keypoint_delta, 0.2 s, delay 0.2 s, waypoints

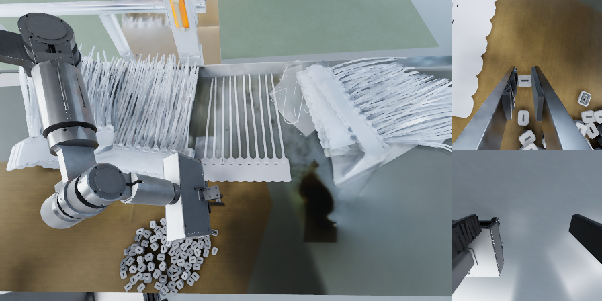R 42 446 -540, 1 100 1, 33 0 -94, 96. L -26 529 99, 49 87 8, 17 0 -99, 15. Camera 556, -1 91 42, 100 1 0

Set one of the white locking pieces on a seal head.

L555496522497500514502500485
